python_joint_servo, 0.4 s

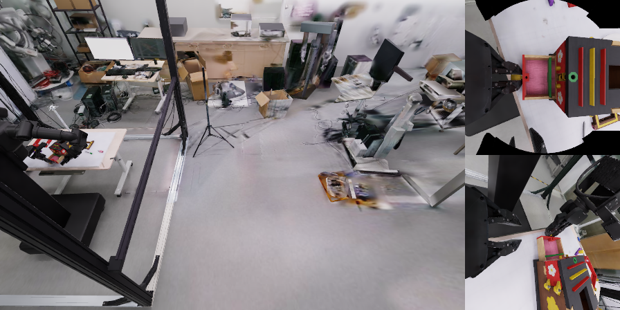R joints -27 -67 87 -106 -38 1 26, 174 -109 53, -9 76 -64, 93 -17 -34, 40. L joints -19 38 -76 -116 92 30 73, 199 42 34, 24 -8 -97, -30 -95 0, 16. Camera -1253 -1711 1713, 67 -1 -74, -2 -100 0
right.servo_j([-0.470, -1.161, 1.522, -1.856, -0.670, 0.025, 0.450])
right.gripper.move(0.040)
left.servo_j([-0.340, 0.665, -1.331, -2.030, 1.610, 0.520, 1.279])
left.gripper.move(0.016)

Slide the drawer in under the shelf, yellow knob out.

right.gripper.move(0.041)
left.servo_j([-0.362, 0.644, -1.321, -2.004, 1.627, 0.534, 1.278])
left.gripper.move(0.013)
